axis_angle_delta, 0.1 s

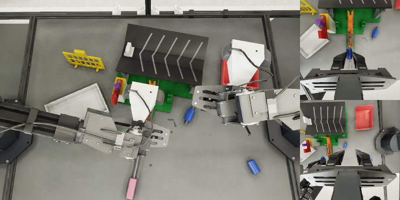R 29 -169 204, 34 -6 -94, -21 -98 -1, 42. L -14 27 106, 34 -4 -94, -20 -98 -3, 20. Camera -146 -1 780, 30 0 -95, -1 -100 0

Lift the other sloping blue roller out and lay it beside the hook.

right position: 0.1 1.4 -0.7; rotation: -0.21 0.80 -0.56 0.1; gripper: 4.4
left position: -1.0 0.9 1.3; rotation: -0.89 -0.08 -0.44 1.3; gripper: 0.0
